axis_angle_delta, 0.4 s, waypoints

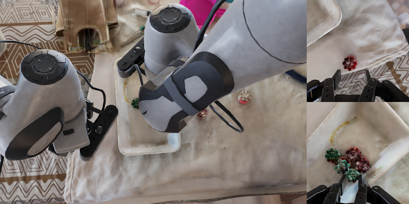R 370 -75 29, 0 -1 -100, 71 -70 0, 29. L 291 140 34, -1 4 -100, -84 54 3, 54. Camera 17 -6 849, 40 -5 -92, -8 -100 2

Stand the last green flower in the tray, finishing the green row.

right position: 0.0 0.0 -0.1; rotation: 0.66 -0.75 0.03 0.3; gripper: 4.4
left position: 0.1 -1.1 -0.5; rotation: -0.98 -0.19 -0.06 2.4; gripper: 5.4
